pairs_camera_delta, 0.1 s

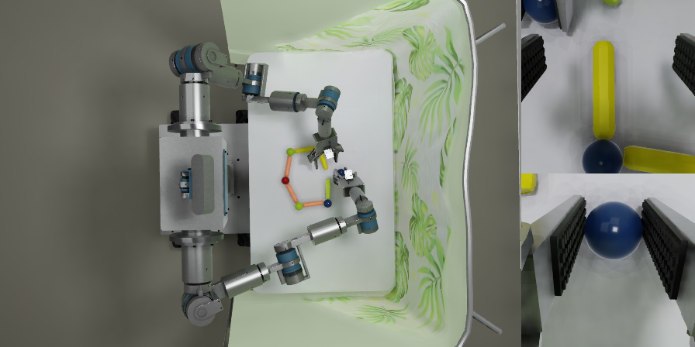R 329 -8 1976, -7 -34 94, 99 -15 2, 33. L 259 -41 1919, 13 46 88, -94 33 -3, 73. Camera 1991, 2 0 -100

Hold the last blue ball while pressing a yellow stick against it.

R: position x=+0 y=+0 z=+0 grip=-8 | L: position x=+0 y=-3 z=+2 rotation rx=+0.1 ry=-0.2 rz=-0.1 grip=+2
